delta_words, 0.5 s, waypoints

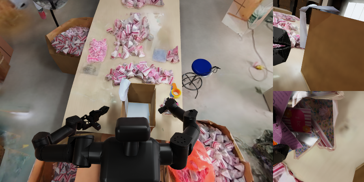R 348 1468 651, 17 85 50, -58 -32 75, 30. L -223 1290 512, 67 33 66, -1 90 -44, 0. Camera 1546, 1 89 46, 100 -1 0

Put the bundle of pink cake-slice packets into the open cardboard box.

R left 9 up 201 near 1 tipnear 3 ccw 4 tipright 2 close 30 L right 0
